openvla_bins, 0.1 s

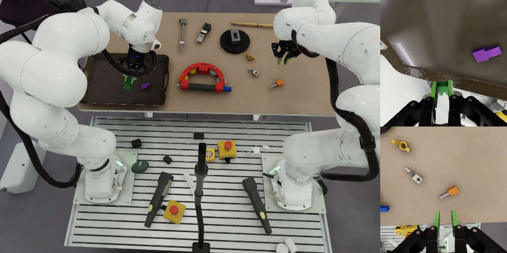R 387 -276 1128, 0 48 88, 100 4 -2, 24. L -265 -204 1168, -39 66 64, 92 24 31, 22. Camera 1073, -1 -41 -91

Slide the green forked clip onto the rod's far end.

128 128 128 128 128 128 69 142 126 126 138 109 122 1
